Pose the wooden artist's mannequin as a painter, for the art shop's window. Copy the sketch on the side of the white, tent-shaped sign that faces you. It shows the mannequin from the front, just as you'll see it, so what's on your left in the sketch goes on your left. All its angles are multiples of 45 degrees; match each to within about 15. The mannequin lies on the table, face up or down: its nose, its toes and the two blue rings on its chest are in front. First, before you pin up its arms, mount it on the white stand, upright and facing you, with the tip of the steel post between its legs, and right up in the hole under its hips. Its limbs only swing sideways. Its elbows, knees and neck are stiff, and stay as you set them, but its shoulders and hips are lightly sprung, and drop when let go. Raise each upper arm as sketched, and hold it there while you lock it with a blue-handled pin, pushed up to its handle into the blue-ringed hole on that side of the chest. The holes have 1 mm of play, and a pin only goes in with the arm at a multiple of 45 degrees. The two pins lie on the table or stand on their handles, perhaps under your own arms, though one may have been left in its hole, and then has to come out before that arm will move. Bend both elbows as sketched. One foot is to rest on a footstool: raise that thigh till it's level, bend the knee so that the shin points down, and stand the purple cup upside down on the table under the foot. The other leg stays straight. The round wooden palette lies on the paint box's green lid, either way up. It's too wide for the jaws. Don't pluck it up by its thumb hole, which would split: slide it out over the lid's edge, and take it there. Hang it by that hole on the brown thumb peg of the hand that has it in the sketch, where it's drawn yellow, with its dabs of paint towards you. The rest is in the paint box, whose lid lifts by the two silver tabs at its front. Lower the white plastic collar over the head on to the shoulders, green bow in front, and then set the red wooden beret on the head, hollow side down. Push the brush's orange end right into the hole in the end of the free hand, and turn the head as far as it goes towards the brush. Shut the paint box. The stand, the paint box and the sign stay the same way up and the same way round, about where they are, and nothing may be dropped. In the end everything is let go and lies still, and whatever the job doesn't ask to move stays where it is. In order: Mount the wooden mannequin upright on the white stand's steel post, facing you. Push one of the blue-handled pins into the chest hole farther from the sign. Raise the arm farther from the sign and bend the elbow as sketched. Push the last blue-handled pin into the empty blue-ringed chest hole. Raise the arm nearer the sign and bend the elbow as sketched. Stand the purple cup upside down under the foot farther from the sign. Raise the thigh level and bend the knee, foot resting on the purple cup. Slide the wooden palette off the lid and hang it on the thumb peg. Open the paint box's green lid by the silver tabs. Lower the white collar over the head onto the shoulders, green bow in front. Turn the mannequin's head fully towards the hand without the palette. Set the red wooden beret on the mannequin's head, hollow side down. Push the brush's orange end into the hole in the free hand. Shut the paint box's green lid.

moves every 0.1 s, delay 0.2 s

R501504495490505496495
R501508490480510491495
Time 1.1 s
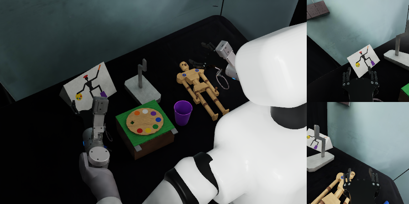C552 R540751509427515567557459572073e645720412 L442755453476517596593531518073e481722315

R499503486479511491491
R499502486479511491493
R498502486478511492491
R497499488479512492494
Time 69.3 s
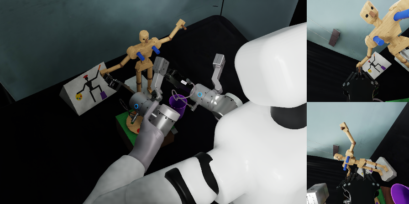C552 R506731468427509567530593521022e631728406 L462725457433512574550580532009e470714338

L501500500500500500516
L501499501500500500516
L501499501500500500513
hold
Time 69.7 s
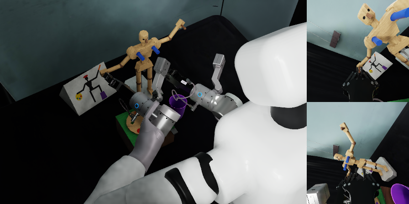C552 R506731469427509567530593521022e631728406 L462724457433511574548582531015e470715337

hold
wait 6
L501504499500500500491
L501508498500500500491
L501508499500500499479
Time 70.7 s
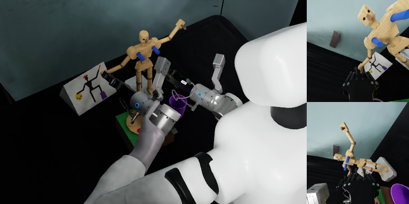C552 R506731469427509567530593521022e631728406 L462724457433510574548582532022e470715338

L500505499500500499484
L500502500500500500492
L500502500500500500492
L500502499500500500492
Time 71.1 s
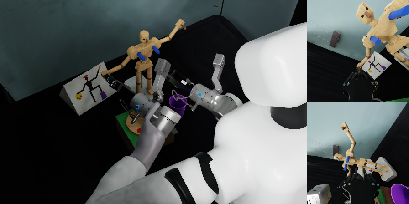C552 R506731469427509567530593521022e631728406 L463725457433510574548582532008e470715337

L500498499496500505492
L500494499493500511492
L501491501492501512492
L501492501492501512492
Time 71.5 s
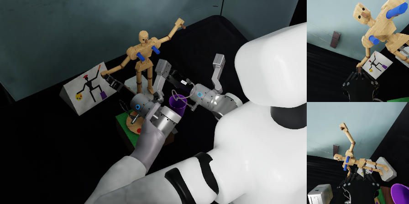C552 R506731469427509567530593521022e631728406 L463725456433509573543585529008e470715338

L502492501493501512492e497496505
L502494502493500511492e498497505
L502498501496500505492
hold
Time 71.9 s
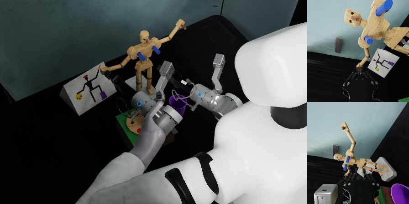C552 R506731469427509567530593521022e631728406 L463721457432505573527594519008e468712340

L501501501500501500516
L501501501500501500516
L500500500500500500513
hold
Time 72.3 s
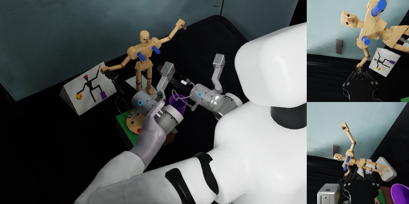C552 R506731469427509567530593521022e631728406 L463721457432504573525595517015e468712341

hold
hold
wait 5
R505506496502494489507 L508504492
R510513491504489478507 L517508483
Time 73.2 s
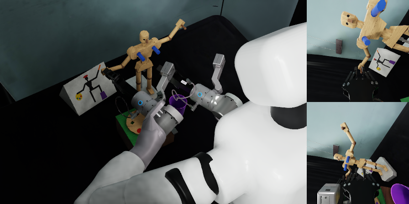C552 R506731469427509567530593521022e632727407 L463721457432504573525595517023e468712340

R513511491506487475512 L515504479502503487500
R512510489506486475509 L507496478505505476500
R513511490505486475512 L498487480507505472500
R513511490505487475508 L497489481506505471500
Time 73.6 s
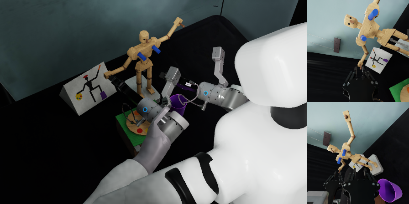C552 R509737465423529557553579531034e639721414 L468722450434511575536591519023e468714334

R513510491506487475512 L496488483507503471500
R512510490506486475509 L498489485507503470500
R512510491505487475512 L500491488506501470500
R511510490505487475508 L500492489506499471500
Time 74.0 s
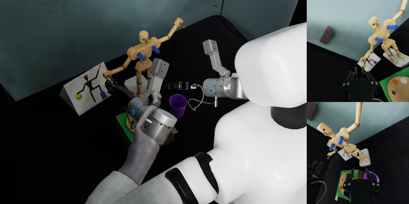C552 R515744460429555544571552548048e642713424 L467719444449530580573565522023e465710321

R510510490505486476512 L503495493506498471500
R509510489505486476508 L503497495505497471500
R510511491505487475512 L506498498504496470500
R509511490505486475508 L506499499504494470500
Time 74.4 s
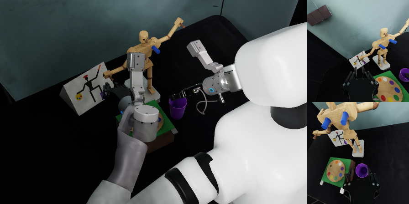C552 R522750456447576536573520565062e636708432 L468717440464544583593526527023e467710313

R503505494503492487505 L507500501504493470500
R497499498501498498500 L508502502503494470500
L511504503503495470511
Re499489509 L512505503503495470511
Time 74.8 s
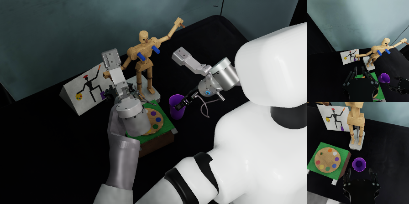C552 R525753453463587534566498575072e628706437 L472718440480553583592482534023e474716313

Re499486511 L515508503502496469514
R500499502 L517510504502497469509
L520513504503499470513
L524514504504501470509
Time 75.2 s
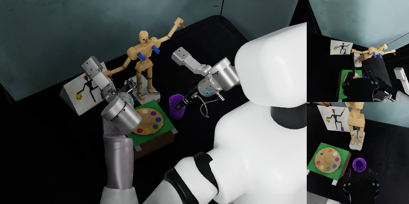C552 R525753453463586535566498575072e628704439 L479720441500555584573443537037e482722315

Re500488509 L527518504504503469513
Re500486510 L529520505504504469509
R501500503 L533524504504506470515
L536524505505507470511e518505496
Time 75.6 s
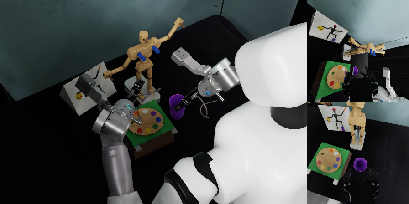C552 R524753452463587534566499575072e628702440 L490726443526544586542414531052e491726314

L521517503502504483506e508502498
Re500492505 L507509500499501495500
Re500492505 L502499500
hold
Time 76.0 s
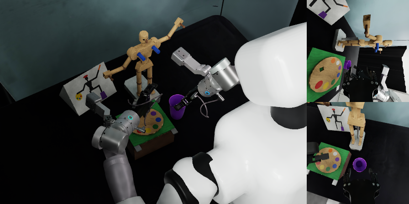C552 R525753452463587534566498575072e628701441 L500733444543529586515404525064e496728312

hold
hold
R496506502
R493511506500499499500
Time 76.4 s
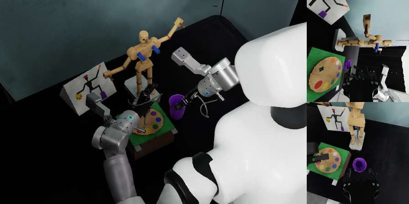C552 R525753452463586534566498575072e628699442 L500733444543529586514404525064e496728312

R492513505
R493511504
R495510502e495496503
R496509501e496495504
